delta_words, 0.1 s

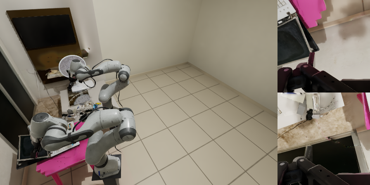R -721 853 1161, -41 91 -4, 9 0 -100, 87. L -655 847 463, -42 91 -5, 10 -1 -99, 88. Camera 1240, 0 62 79, 100 0 0

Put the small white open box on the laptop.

R left 8 down 13 near 4 tipaway 1 ccw 1 tipright 6 L left 4 down 8 away 28 tipaway 1 tipright 5
